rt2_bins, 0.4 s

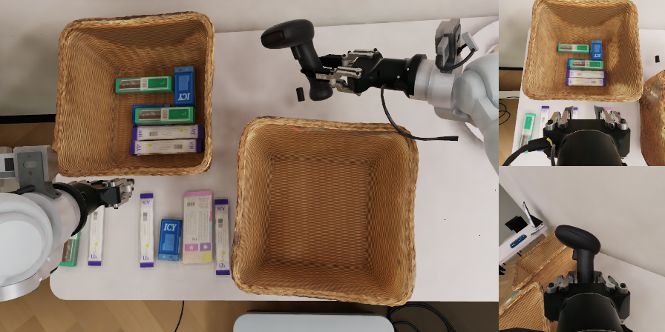R 721 10 181, 29 87 -40, 71 -48 -52, 35. L 512 339 215, 29 -2 -96, 4 -100 4, 43. Camera 433 45 905, 15 10 -98, 0 -99 -10

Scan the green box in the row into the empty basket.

0 128 128 128 128 128 128 255 77 139 57 133 142 130 134
